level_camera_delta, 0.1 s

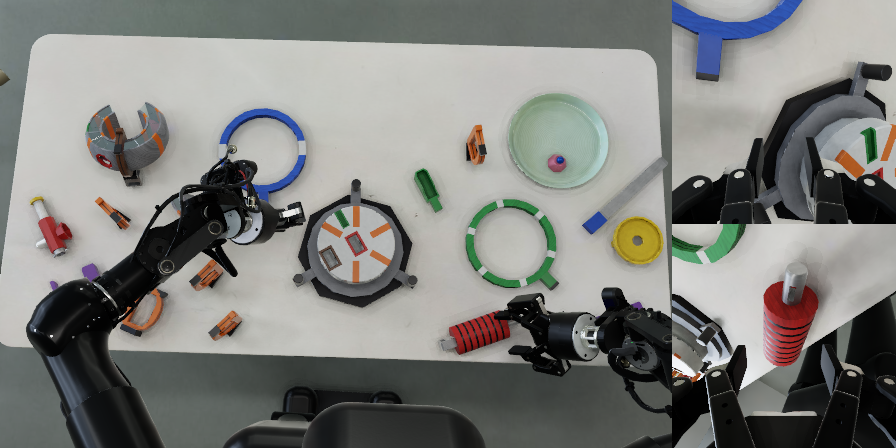R 292 1280 87, -57 81 10, 40 38 -84, 66. L -83 1275 277, 38 91 18, 88 -42 21, 34. Camera 1358, 0 98 21, 100 0 0

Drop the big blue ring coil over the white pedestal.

R491522502495513501502 L488506506506507518499
